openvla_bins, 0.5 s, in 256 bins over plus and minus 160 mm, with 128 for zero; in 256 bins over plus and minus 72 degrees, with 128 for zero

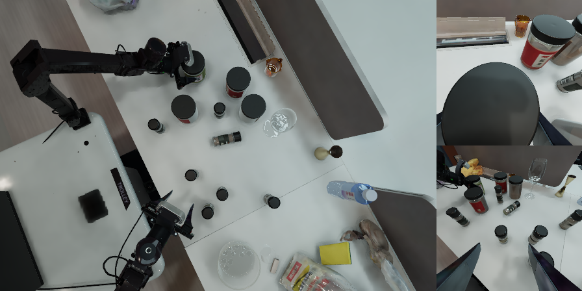R -117 167 743, 43 -70 57, 86 50 -4, 65. L -93 -291 902, 79 -12 60, 21 97 -9, 85. Camera 948, 0 -9 -100

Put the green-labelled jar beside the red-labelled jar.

128 128 128 128 128 128 196 128 128 129 128 127 128 123
